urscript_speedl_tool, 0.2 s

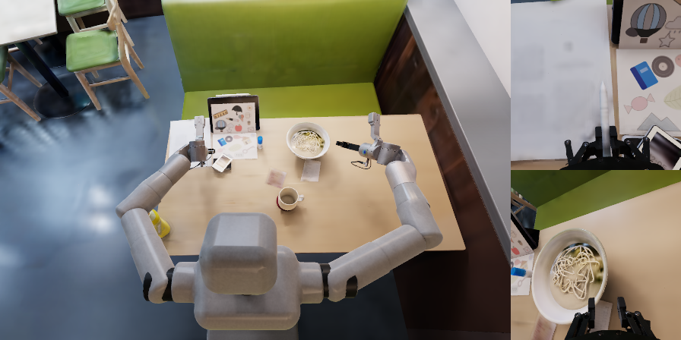R 374 1075 683, -39 68 62, 88 47 4, 29. L -240 1170 704, -6 86 51, 99 1 10, 10. Camera 1238, 0 89 46, 100 0 0

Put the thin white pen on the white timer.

speedl(in_tool([0.000, 0.000, 0.000, 0.00, 0.00, 0.00]), a=5) # right
rq_move(147) # right
speedl(in_tool([-0.108, 0.201, -0.066, -0.13, -0.01, 0.21]), a=5) # left
rq_move(241) # left
